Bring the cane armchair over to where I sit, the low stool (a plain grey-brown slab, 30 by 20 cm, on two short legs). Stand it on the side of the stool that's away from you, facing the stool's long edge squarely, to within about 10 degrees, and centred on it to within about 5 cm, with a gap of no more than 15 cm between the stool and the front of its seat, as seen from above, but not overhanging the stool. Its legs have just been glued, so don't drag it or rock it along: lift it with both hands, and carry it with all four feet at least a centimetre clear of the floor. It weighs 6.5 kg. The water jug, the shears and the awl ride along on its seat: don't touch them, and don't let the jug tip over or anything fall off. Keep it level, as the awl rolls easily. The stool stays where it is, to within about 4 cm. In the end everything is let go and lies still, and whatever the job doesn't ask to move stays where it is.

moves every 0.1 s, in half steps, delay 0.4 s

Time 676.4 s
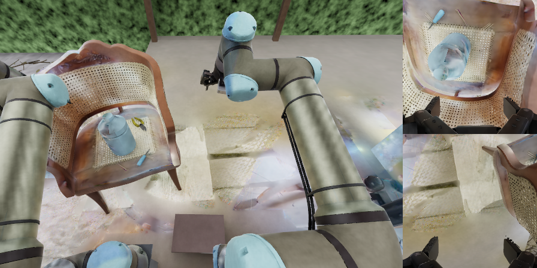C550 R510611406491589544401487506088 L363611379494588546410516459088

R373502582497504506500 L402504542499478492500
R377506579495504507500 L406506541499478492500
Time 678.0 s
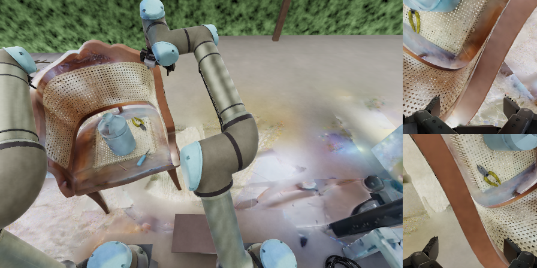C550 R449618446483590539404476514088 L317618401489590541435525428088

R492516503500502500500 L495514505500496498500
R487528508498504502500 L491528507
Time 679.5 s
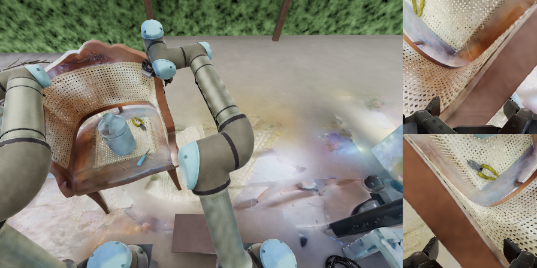C550 R444635452483590539411469532086 L314634407489590541453532418087

R500498500500500500490 L502500500500500498489
hold
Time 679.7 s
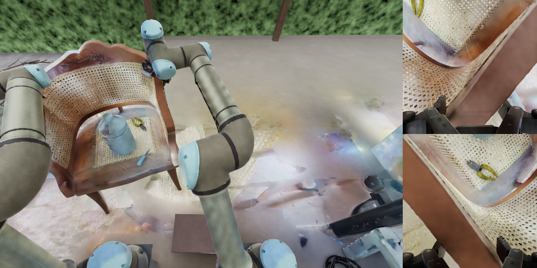C550 R444635452483590539410469532072 L314634407489590541453532418073

hold
hold
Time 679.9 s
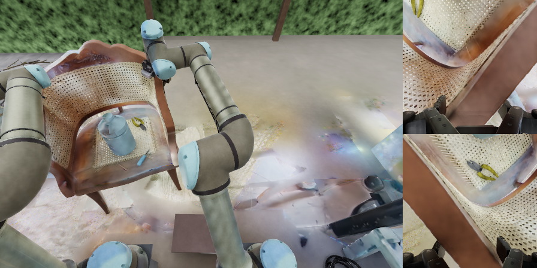C550 R444635452483590539410469532072 L314634407489590541453532418073

hold
hold
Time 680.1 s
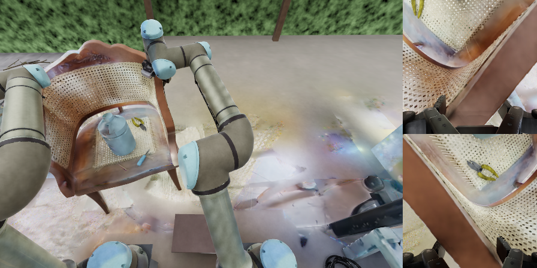C550 R444635452483590539410469532072 L314634407489590541453532418073

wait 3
R498498500498510504490 L500500500502490496490
R498498498497520508490 L498500500501482492490
R498498498495528513490 L498500500503476490490
R498498498495526513487 L498498500503478490485
R498494500495520511483 L498496500503482494482
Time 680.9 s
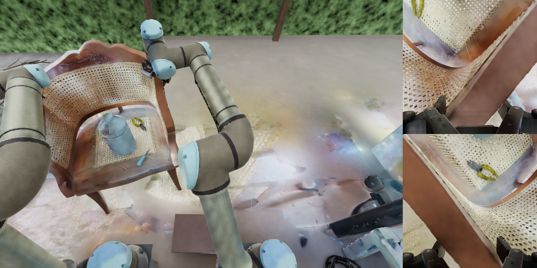C550 R444635452483590539411469534074 L314634407489591541455533417076

R498492500497516508479 L498496498501486494479
R498488500501510506476 L498492498502492498476
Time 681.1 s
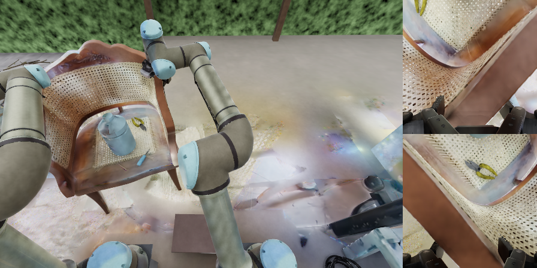C550 R444635452483591539414467540079 L314635407490591541460534415080

R500484500502506504475 L500488500504494498475
R498480500502504504474 L498484500504496500474
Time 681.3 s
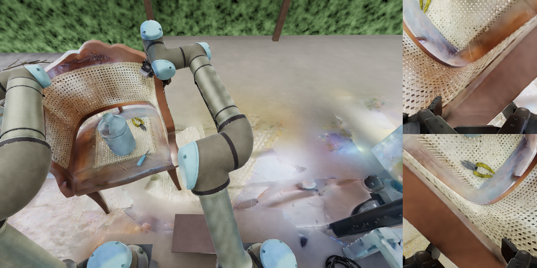C550 R444636452484591539418466545086 L314635407490591541465535413086

R498476502502504504474 L498482500504496500474
R500472500503504506490 L498478500506496499474
